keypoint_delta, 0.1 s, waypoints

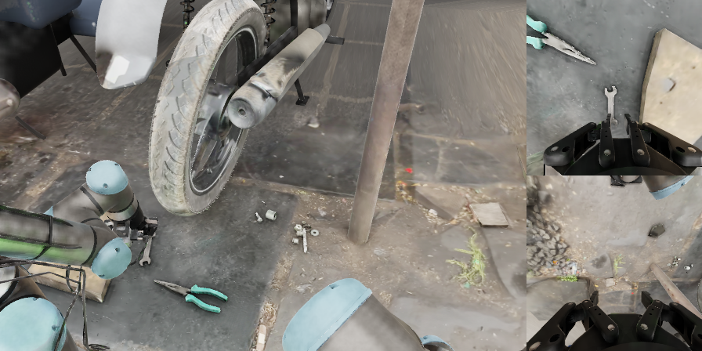R 529 502 597, 13 87 47, -97 1 25, 87. L -335 874 813, -3 95 33, -100 0 -7, 30. Camera 928, 0 63 78, 100 0 0

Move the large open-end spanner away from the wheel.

L511521513503502496494501497
